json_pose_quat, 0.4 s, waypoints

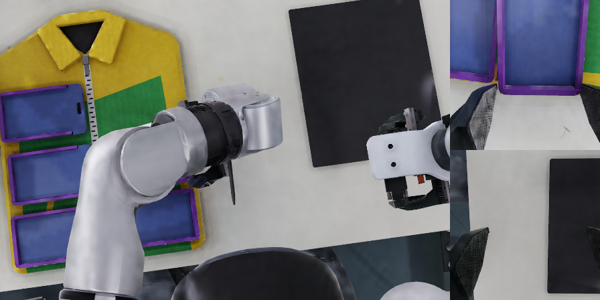R 182 -200 70, 0 42 -91, 100 0 0, 81. L 237 50 54, -6 34 -94, 99 13 -2, 66. Camera 93 17 987, 15 -2 -99, -14 -99 0
{"right": {"position": [0.182, -0.200, 0.070], "rotation": [0.153, -0.691, -0.690, -0.151], "gripper": 0.081}, "left": {"position": [0.237, 0.050, 0.054], "rotation": [0.137, -0.651, -0.739, -0.106], "gripper": 0.066}}

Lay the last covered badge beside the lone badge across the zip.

{"right": {"gripper": 0.082}, "left": {"position": [0.247, 0.052, 0.051], "rotation": [0.132, -0.688, -0.703, -0.120], "gripper": 0.052}}
